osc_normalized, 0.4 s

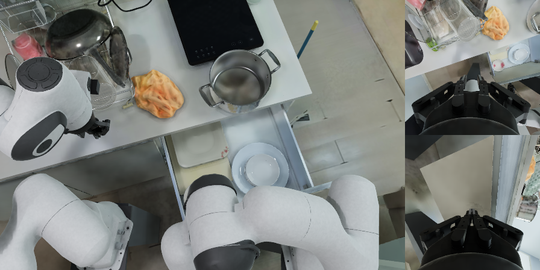R -9 -45 -124, 83 3 -56, 56 7 82, 1. L 216 309 315, 0 8 -100, 0 -100 -8, 30. Camera -25 7 1126, 29 1 -96, 4 -100 0

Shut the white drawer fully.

[-0.001, 0.001, 0.002, 0.005, -0.006, 0.007, 1.00, 0.000, 0.000, 0.000, 0.000, 0.000, 0.000, 0.28]
